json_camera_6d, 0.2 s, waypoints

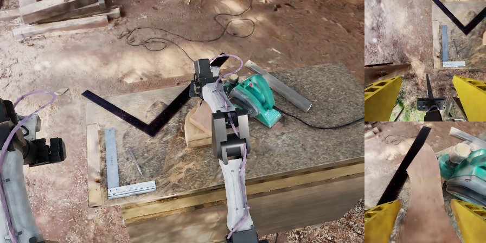R 110 -115 1270, 18 -1 98, 97 17 -17, 92. L -378 93 838, -6 23 97, 98 -17 11, 94. Camera 1003, 0 -64 -77
{"right": {"position": [0.110, -0.115, 1.270], "rotation": [0.162, -0.986, -0.042, 0.970, 0.167, -0.174], "gripper": 0.092}, "left": {"position": [-0.378, 0.093, 0.838], "rotation": [-0.193, -0.958, 0.213, 0.979, -0.174, 0.106], "gripper": 0.094}}

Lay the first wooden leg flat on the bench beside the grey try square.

{"right": {"position": [0.109, -0.120, 1.265], "rotation": [0.158, -0.986, -0.051, 0.973, 0.165, -0.160], "gripper": 0.050}, "left": {"position": [-0.378, 0.093, 0.838], "rotation": [-0.193, -0.958, 0.213, 0.979, -0.174, 0.106], "gripper": 0.094}}
